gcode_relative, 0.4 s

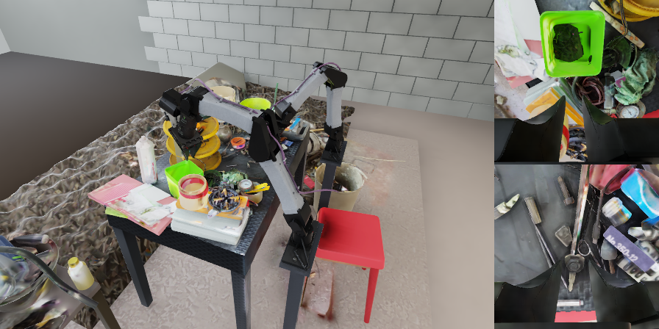R 267 -108 20, 42 -2 -91, -3 -100 1, 37. L 448 259 216, 40 -20 -89, -44 -90 1, 22. Camera -94 985 807, 32 -74 -58, -92 -39 -1

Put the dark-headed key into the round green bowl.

T1 G91 G1 X-0.2 Y-0.4 Z-0.4 A-0.3 B0.0 C0.2 S32.0
T2 G91 G1 X0.0 Y0.0 Z0.0 A-0.1 B-0.1 C-0.1 S21.6
